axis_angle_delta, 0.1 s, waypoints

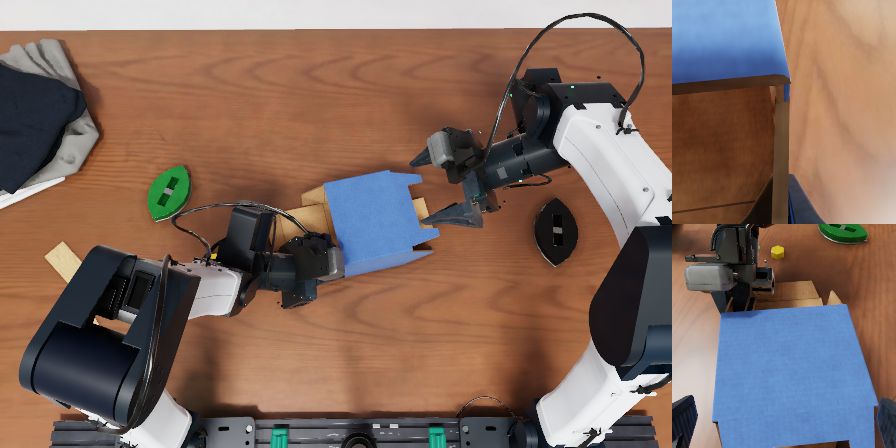R 339 -95 167, -10 84 -54, 99 11 -1, 87. L 253 28 20, 8 -84 -53, -100 -10 1, 3. Camera 61 32 795, 34 0 -94, 0 -100 0

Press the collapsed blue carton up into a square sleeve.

right position: 0.0 0.0 0.0; rotation: 0.96 -0.26 -0.14 0.1; gripper: 8.6
left position: 0.0 0.2 0.0; rotation: 0.65 -0.03 0.76 1.2; gripper: 0.0
